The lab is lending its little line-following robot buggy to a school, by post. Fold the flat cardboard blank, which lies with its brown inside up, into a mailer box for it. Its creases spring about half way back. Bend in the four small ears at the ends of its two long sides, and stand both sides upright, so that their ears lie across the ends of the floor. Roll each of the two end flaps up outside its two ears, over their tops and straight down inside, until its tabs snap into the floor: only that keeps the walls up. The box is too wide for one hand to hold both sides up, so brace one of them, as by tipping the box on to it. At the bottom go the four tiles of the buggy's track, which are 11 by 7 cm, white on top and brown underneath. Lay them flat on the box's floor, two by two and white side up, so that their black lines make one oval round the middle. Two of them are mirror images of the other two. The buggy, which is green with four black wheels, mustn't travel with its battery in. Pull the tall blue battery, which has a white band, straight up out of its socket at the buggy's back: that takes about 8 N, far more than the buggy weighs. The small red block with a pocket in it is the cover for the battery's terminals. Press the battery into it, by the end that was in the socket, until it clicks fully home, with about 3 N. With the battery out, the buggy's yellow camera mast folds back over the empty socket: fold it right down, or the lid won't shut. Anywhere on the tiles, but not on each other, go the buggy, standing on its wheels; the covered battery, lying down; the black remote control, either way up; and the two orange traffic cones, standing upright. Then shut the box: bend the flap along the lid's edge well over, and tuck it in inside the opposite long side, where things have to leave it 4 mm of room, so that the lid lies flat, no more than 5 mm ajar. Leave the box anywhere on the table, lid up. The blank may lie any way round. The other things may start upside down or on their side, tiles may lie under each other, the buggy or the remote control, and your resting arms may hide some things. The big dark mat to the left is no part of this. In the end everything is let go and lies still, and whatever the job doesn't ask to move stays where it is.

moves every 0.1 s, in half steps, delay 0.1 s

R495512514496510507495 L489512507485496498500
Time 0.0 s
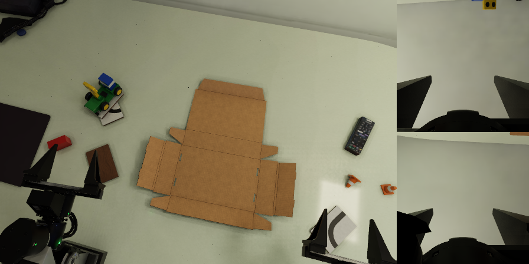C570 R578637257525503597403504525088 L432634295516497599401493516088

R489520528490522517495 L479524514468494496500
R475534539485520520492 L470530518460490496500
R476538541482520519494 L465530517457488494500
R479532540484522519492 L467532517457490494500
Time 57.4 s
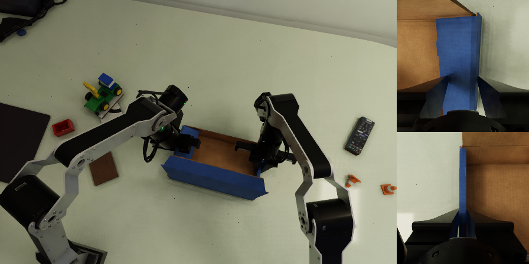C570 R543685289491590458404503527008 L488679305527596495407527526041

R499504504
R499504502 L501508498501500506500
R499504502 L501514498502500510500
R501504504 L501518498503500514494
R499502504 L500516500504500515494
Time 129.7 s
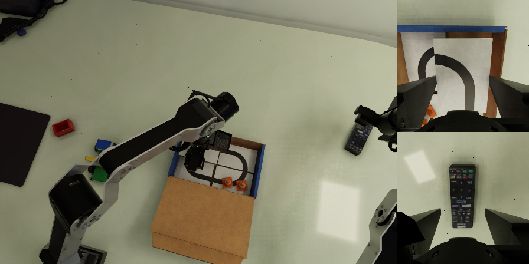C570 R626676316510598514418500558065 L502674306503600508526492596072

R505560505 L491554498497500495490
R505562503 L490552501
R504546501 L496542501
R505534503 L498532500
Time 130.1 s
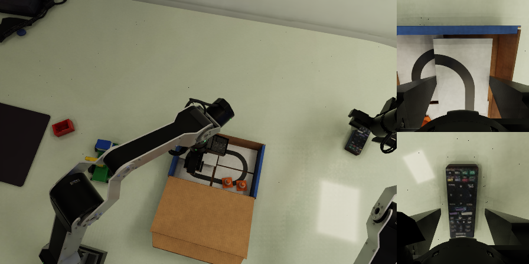C570 R627686318510598514418500558065 L502683306506600508527491596072

R504518501 L496518499
R504508499 L498508500
R502502500501502498461 L498504500498500499514
R502502500501502498461 L499504502498500499509
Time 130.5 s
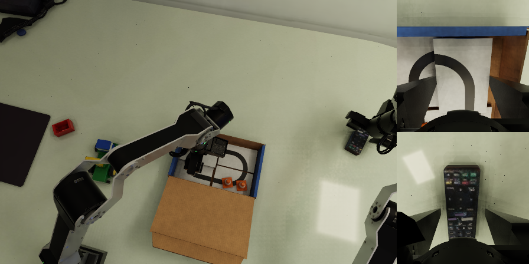C570 R627689318510598514418500558059 L502685306506600507527492596073

R501500498500502500473 L499504502500500498506
R502500500500500500483 L498504500
R502500500500500500483
R502498501500500500483
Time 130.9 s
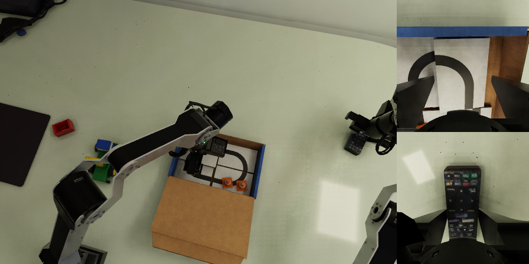C570 R627689318510598514419500558043 L501686306506600507527492596081

L502500508500500500488
L503500514500500500488
L504502517500500500480
L504502517500498500486
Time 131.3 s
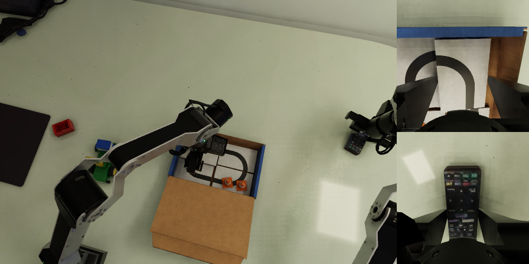C570 R627689318510598514419500558043 L502686307507600507527492596067

L502502510498498500492
L499502502
R491470498500498500490 L495474495
R484440496500494500490 L494446491
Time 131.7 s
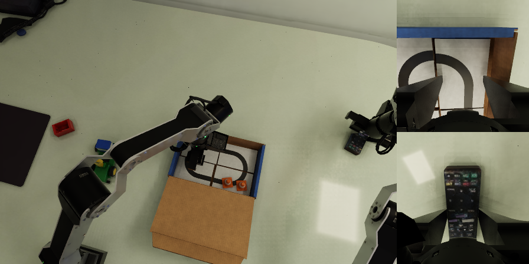C570 R627689318510599513419500558043 L502686309506600506526493596057

R461422493500480502490 L464428495
R439420495502466501490 L436418502503498497500
R427440490501466504490 L416436503502496500495
R432462484497470505490 L416460503500494500495
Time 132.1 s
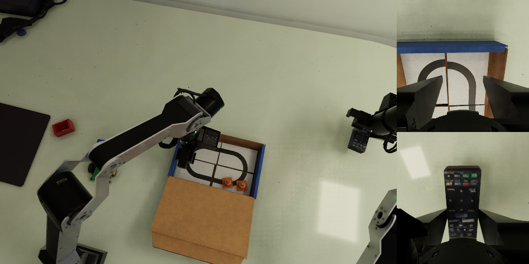C570 R620676317507599515411500545043 L494676308505600505526494596056

R442472484497474505490 L423474499
R440480482497476505490 L423476499498496500500
R436480483499474502490 L423474499
R434484486499474502490 L426476500500496500500
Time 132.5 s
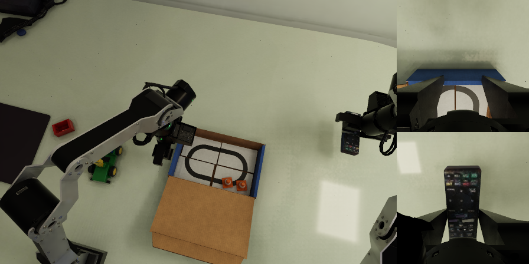C570 R608671314502599514404498528043 L479672309504600504525496597053

R432490486499474504490 L426476500500494500494
R434496484499474504490 L423476499500494500494
R434498484499474504490 L425476499
R434498484499474504490 L425476499500496502500
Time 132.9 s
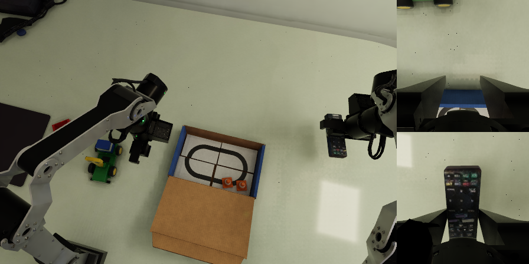C570 R596669311497599513401496510043 L465669309503600503523497597048

R434500484499474502490 L424476501
R434500486500474502490 L424478501500496500500
R432500486499474504490 L424478501500494500500
R434498484499474504490 L423478499500494502500
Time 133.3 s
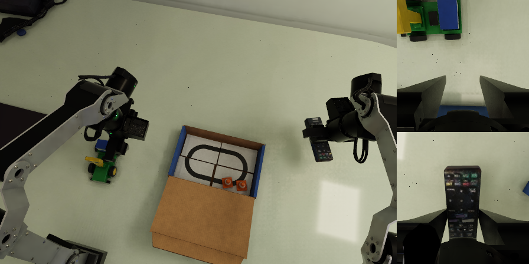C570 R583669308493599511401494492043 L451666309502600501522498598047

R436498483499474504490 L426478500500494502500
R431500482499472504490 L426492500
R428500483499470504490 L426506500500494502500
R436500485500474502490 L438512499
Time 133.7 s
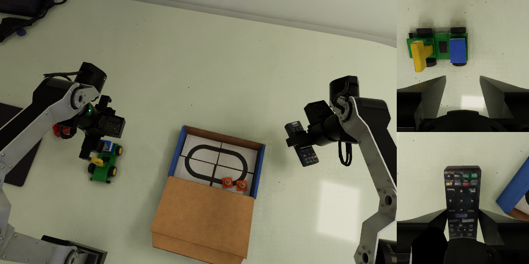C570 R571669305488599509404491474043 L437664310502600500520499598047

R436498485500474502490 L467504500
R430498485499472504490 L490498501
R436498485499476504490 L498494500
R436500483499474504490 L498494500
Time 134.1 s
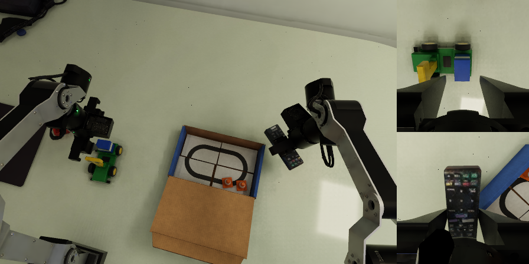C570 R558669303485599506411489457043 L431666309502600499517501598047

R431500482499472504490 L500494502
R440500484499476502490 L500494502
R433500482499474502490 L500494502
R431498482497472505490 L500496500
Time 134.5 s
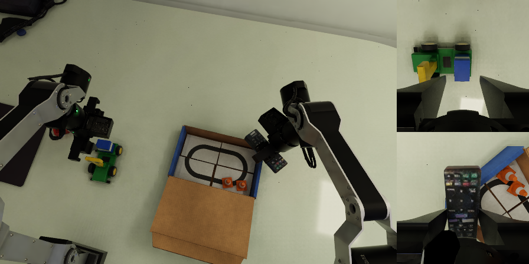C570 R546669300482598503420487442043 L431666310501600500518500598047

R438498485497474505490
R436500485499474502490
R432500484499472502490
R436500485499474504490
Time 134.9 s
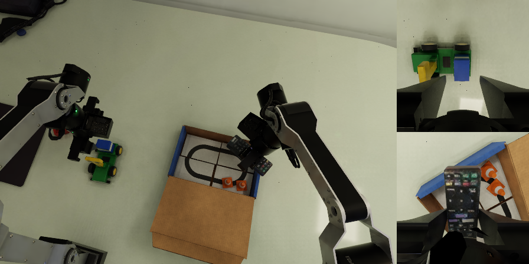C570 R534669297480598498432484428043 L431665310501600501518499598047

R435500488499474504490
R432500486499472504490
R437500487499476504490
R434500486499476502490
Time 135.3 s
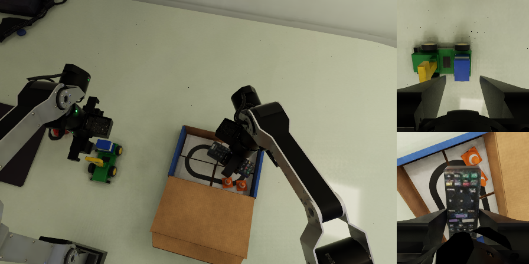C570 R521669294478597493447482417043 L430665310501600500518499598047

R439500487499474502490
R441500488499476504490
R461500492499486502490
R472504495500488502490
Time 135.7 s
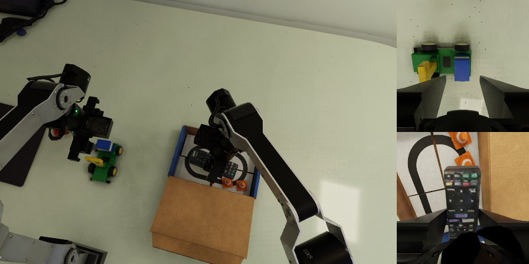C570 R510669292478597489461481410043 L431665310501600501518499598047

R474508494500488502490
R474510496500490502490
R474510494499490502490
R481508497499492502490
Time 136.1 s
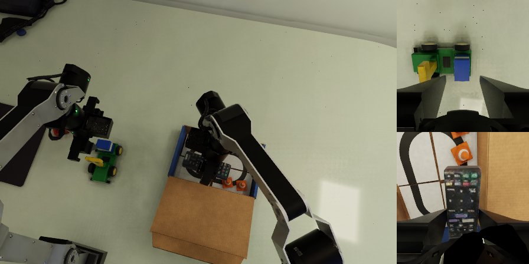C570 R505670291478597487467480408043 L431665310501600501518499598047

R485506498500494500490
R484506496500494500490
R484506494500494502490
R484506496500494502490
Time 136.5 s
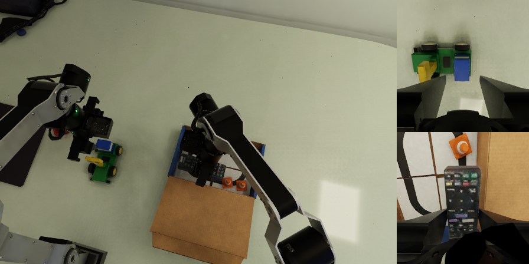C570 R502672291478597486471480407043 L431665310501600501518499598047

R491504498
R496502499
hold
hold
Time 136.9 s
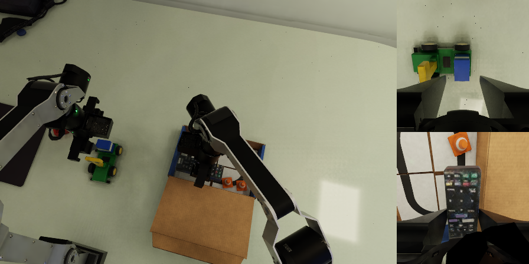C570 R501673290479597485473480406043 L431665310501600501518499598047

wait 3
R496522501 L498524500
R495546503 L498548500
R498562500 L499560496
R500566494 L499560494494500500500
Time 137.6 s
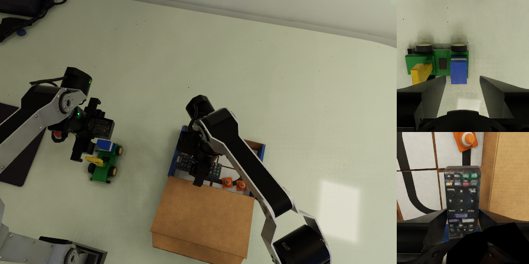C570 R500677292477597487473481405043 L431669311502600503518496598047

R502548491 L499552494494500500500
R500532494 L499542494494500500500
R501514496 L499526494
R500506498 L499516494
